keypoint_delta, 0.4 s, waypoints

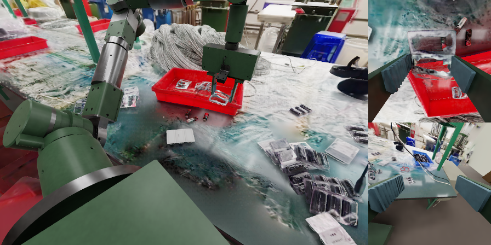R 446 77 -297, 72 37 59, 69 -29 -66, 86. L 132 289 470, 0 100 -1, -85 0 52, 60. Base. Head 49 41. Camera 399, 0 66 75, 100 0 0

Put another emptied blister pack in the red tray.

R500500500 L540512617532501474471501531 B500500500 E500500
